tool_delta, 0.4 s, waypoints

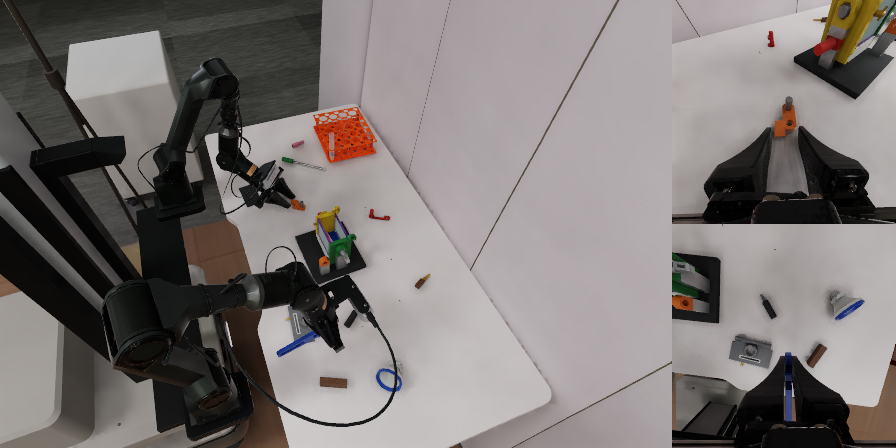R -16 818 377, 21 97 12, 49 0 -87, 8. L -146 942 850, 78 58 -26, -31 -1 -95, 33. Camera 959, 0 78 63, 100 0 0

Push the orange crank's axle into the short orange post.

R500500500500500500492 L502495502501501501501
